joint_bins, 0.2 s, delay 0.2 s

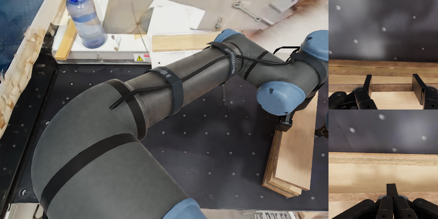R joints -102 -78 -129 -61 100 99, 345 -456 144, 7 16 -98, -93 36 0, 0. L joints -136 -125 -73 -68 82 -116, 387 -350 139, -5 -15 -99, 93 -36 1, 57. Camera 73 1 752, 49 3 -87, 4 -100 -2

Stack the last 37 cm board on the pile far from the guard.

127 123 123 139 128 127 0 127 125 125 134 129 128 168
